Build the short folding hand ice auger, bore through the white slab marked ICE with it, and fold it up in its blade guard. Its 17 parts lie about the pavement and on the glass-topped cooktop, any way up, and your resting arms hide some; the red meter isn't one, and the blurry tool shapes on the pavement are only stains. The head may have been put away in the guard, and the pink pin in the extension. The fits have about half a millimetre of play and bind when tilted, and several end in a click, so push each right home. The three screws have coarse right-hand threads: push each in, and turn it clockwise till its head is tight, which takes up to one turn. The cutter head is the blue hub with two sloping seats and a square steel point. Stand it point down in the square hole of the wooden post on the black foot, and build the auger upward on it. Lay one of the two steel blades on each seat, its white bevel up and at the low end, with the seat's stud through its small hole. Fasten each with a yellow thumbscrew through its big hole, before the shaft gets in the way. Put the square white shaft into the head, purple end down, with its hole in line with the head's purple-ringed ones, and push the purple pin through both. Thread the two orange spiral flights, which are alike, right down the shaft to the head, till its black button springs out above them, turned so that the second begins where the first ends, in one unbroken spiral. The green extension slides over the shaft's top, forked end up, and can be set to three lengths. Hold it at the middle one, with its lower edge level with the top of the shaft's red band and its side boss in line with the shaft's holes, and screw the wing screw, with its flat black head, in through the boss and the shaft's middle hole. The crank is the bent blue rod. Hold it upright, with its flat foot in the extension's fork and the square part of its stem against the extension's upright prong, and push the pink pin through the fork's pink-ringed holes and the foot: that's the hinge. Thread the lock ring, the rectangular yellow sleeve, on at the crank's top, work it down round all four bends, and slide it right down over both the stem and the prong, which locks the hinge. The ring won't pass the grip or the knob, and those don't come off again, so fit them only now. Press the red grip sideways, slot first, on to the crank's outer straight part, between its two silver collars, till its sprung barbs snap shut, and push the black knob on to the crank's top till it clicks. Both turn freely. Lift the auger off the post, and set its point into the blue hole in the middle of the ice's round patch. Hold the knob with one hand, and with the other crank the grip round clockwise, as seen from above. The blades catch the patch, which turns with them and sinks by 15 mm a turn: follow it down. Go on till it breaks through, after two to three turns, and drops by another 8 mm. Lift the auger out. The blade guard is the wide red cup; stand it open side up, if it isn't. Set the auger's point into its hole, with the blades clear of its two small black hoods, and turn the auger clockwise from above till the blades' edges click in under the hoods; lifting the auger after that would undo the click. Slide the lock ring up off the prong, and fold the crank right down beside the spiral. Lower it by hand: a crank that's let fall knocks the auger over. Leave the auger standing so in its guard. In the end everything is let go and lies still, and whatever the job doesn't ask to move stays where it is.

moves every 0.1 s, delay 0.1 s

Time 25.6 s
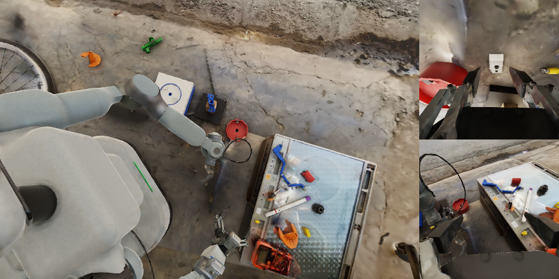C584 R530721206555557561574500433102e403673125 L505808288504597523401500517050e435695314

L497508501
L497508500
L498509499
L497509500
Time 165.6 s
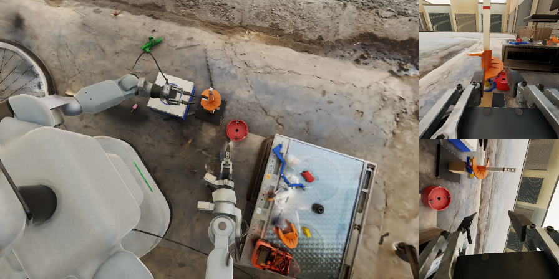C584 R519725265511544589489411545054e499643122 L480761325598503479479495402034e347707296

R542509451481497496500 L485473509500491509500e465480481
R543510450481497496500 L507469520501491508500
R543509451481497496500 L520472525502492508500
R543510450481497496500 L516480516502496503500
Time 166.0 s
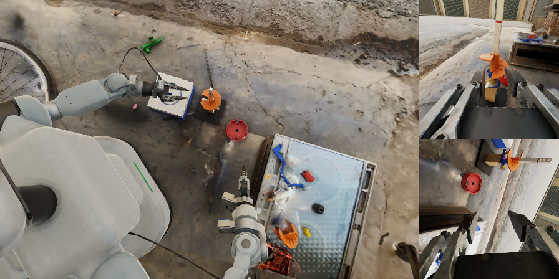C584 R534731244509567573482429568054e495634118 L477752331598517493494492400034e334701291

R543509450481497495500 L506489505
R543510449481497496500
R542509451481497496500
R543510452481497496500
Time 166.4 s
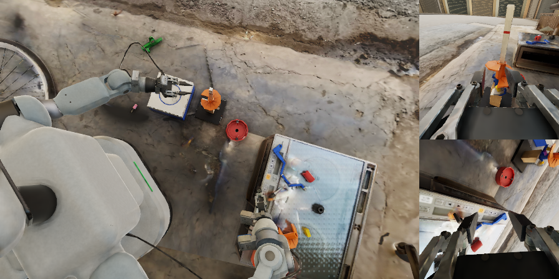C584 R550737222509586551474452584054e495633118 L480748334598518495496494400034e335701292

R541510453482496497500
R542510451482497497500
R541511451482500493500e513496510
R524506472489497499500
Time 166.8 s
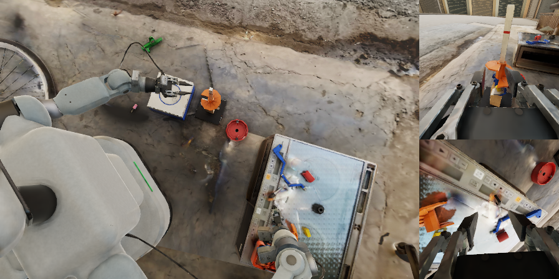C584 R567741201513596526469479593054e499635121 L480748334598518495496494400034e335701292

R524506471488496501500
R535508455482495500500e538451537
R549509432475495498500e541449546
R561507414470495495500e540453550
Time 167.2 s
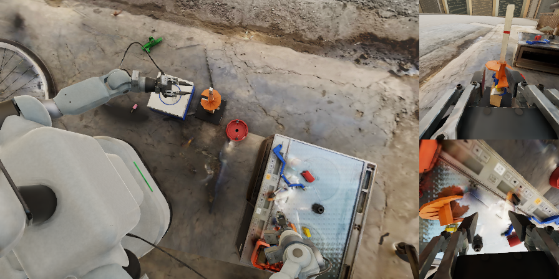C584 R572747194511598515464491593054e506629128 L480748334598518495496494400034e335701292

R548499432478498495500e524469534
R520495472492501497500
R500500497
hold
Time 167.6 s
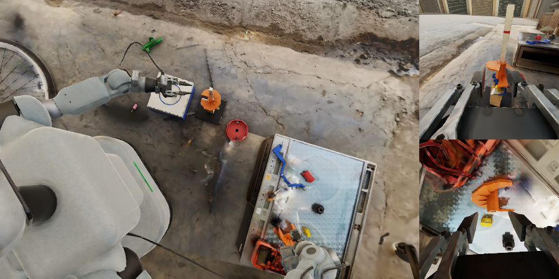C584 R586748175516598492461513591054e515619138 L480748334598518495496494400034e335701292

hold
hold
R502509499500499500485
R503516498501499500485
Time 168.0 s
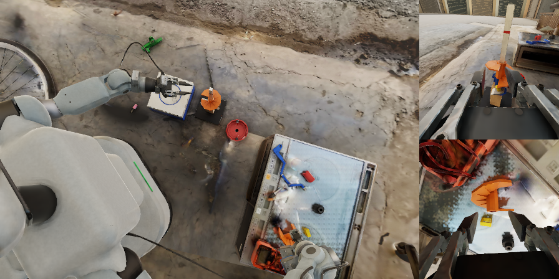C584 R586748175516598493461513591052e515619139 L480748334598518495496494400034e335701292

R501514497500499500489
R502511498e509493516
R502511501e511490520
R503509497
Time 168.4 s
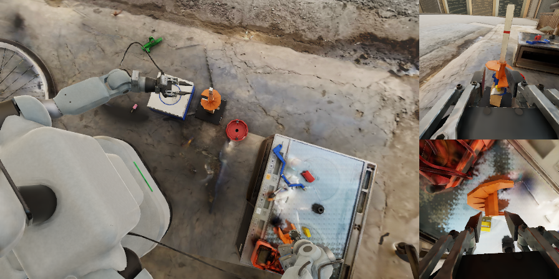C584 R587754175517598494460512591040e518619142 L480748334598518495496494400034e335701292

R501506496
R501505499
R501506500e508493516
R501506500e509491519
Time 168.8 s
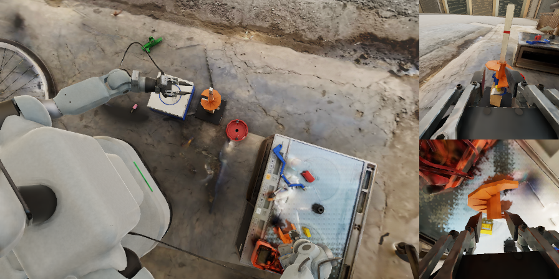C584 R587756174517598494460512591040e520618146 L480748334598518495496494400034e335701292

R502505497
R502505497
R501504500
Re503497506
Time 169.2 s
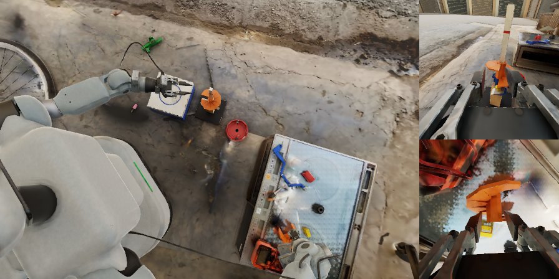C584 R588758174517598493460513591040e522616151 L480748334598518495496494400034e335701292

R501500502e502497506
hold
hold
hold
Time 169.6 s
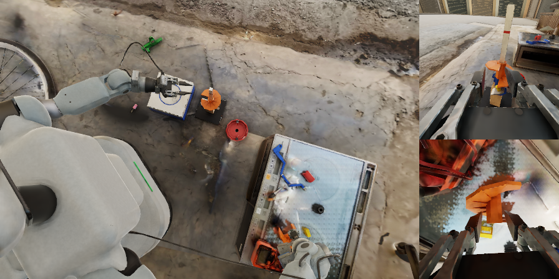C584 R588759174516598493460513591040e522616152 L480748334598518495496494400034e335701292

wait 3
R500499500500500500460
R500500500500500500460
R500500500500500500473
R499500500500500500475
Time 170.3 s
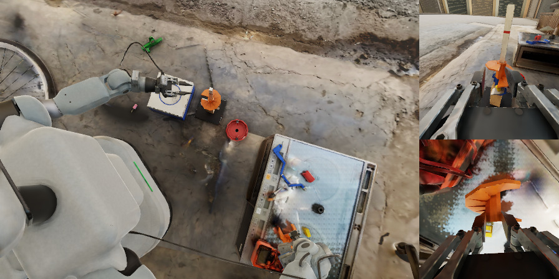C584 R588758174517598493460513591026e522615152 L480748334598518495496494400034e334700293

R499500500500500500475
R500501500500500500475
R500501499
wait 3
R499485500 L492478503501508501500
R499470500 L484456507502516502500
R489471524504496497490 L482441516504519502500
R475480548507493495490e487481488 L482443511503519502500
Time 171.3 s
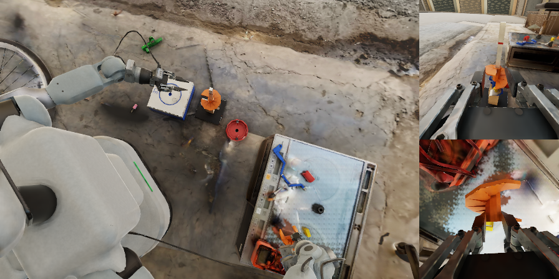C584 R588751175518598494459513590026e520612149 L475737335596521480481494402034e331695302

R463485560509491496490e489483491 L482444512503519501500
R464484559508490496490 L482445512503519501500e500464549
R465484558508491495490 L491468511503510501500e500476530
R464484558508491495490 L498491506
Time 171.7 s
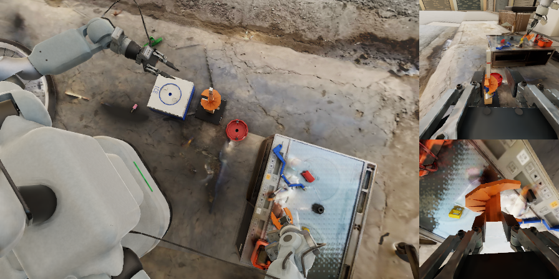C584 R576745197525596507450507586026e516606144 L468716339587524457456497410034e329682320

R464484560509491495490
R465484560509491495490
R464484558508491495490
R464483558508490495490e504506502
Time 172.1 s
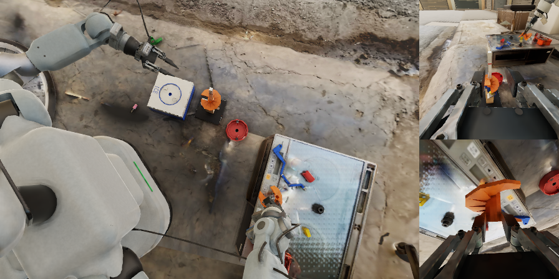C584 R563738220532592522440501580026e514606143 L467715340586525456455498411034e329680322

R464484559508490495490e507508506
R464485559508491495490
R464485558508491495490
R464485557508490495490
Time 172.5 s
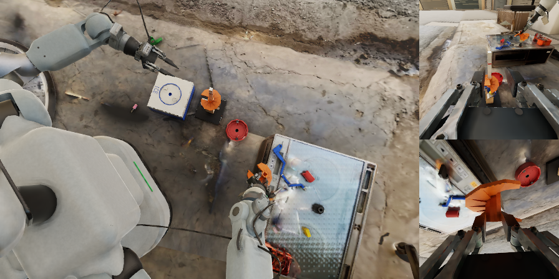C584 R550731244536586536431498572026e518607148 L467715339586525456455498411034e329680322

R464485557507490495490e516507526
R464485557507491495490e516510529
R463484558508491495490
R463485557508490495490
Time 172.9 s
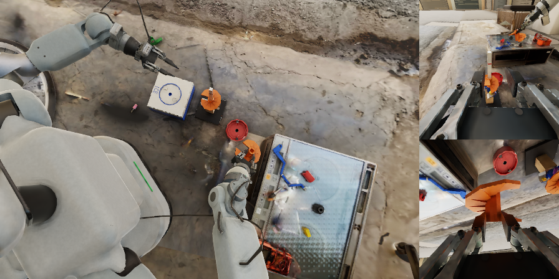C584 R537725267537578550422497563026e524608160 L467715339586525456455497411034e329680322

R464485557508490495490
R465485556507491495490
R466484557507491495490e511516542
R466484557508491494490e509520541
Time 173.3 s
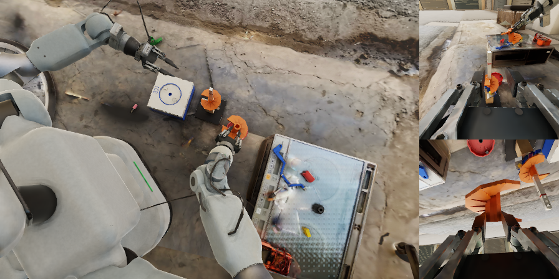C584 R523718290536569563414497552026e529610178 L467715339586525456455497411034e329680322

R467485557508492495490
R465485557508491495490
R469485555508491495490
R471488552507492495490e499517540
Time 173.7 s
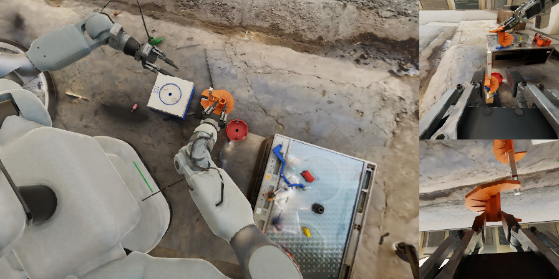C584 R510712313532558575408499540026e531616196 L467715339586525456455497411034e329680322

R479499540506495496490e499522532
R484511528504496498490
R493511512
R499504503
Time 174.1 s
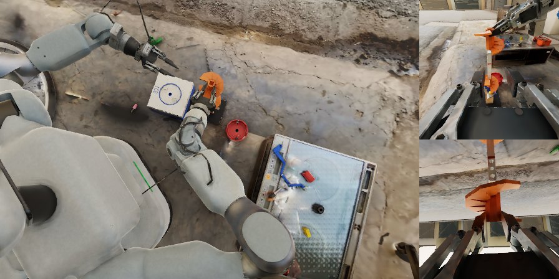C584 R501712328529551581405501533026e530622209 L467715339586525456455497411034e329680322

hold
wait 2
R500502500
R500504499500500498490
R500505499
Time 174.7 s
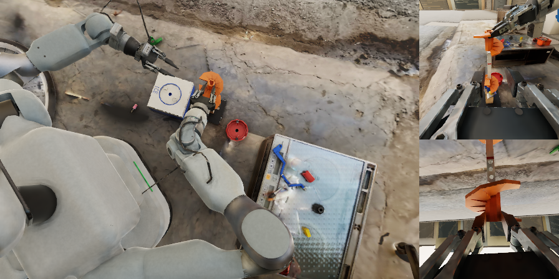C584 R501713328529550581405502533026e530623210 L467715339586525456455497411034e329680322

R499505500
R500503500
R499502499
R498501499
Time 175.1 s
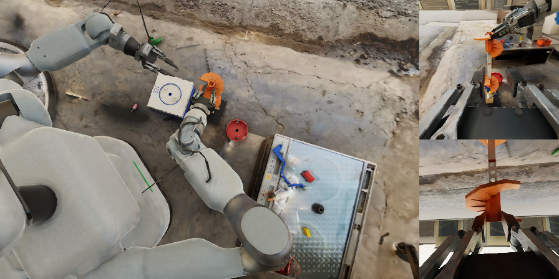C584 R501714328530550581405503533026e530624211 L467715339586525456455497411034e329680322

R498501500e501506497
R498501500e501507497
R500501500
R502500500
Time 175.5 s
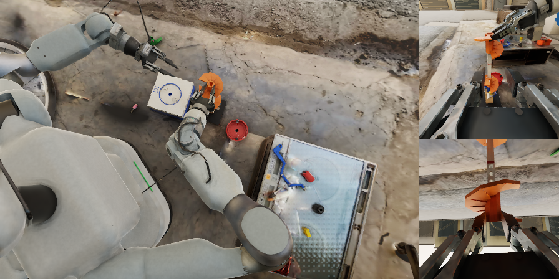C584 R501714328529550581405503532026e530625210 L467715339586525456455497411034e329680322

R502500500
R501500499
R499501499
R499503499
